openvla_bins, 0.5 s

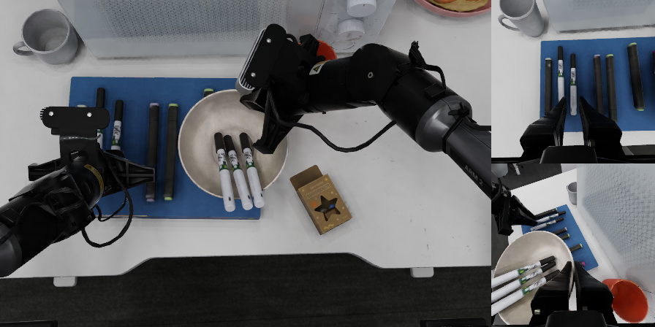R 9 -88 747, -60 0 80, 39 -88 29, 6. L -198 -4 795, 0 -21 98, 100 2 1, 21. Camera 856, 0 -23 -97

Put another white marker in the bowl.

128 128 128 128 128 128 0 129 129 129 128 128 128 54
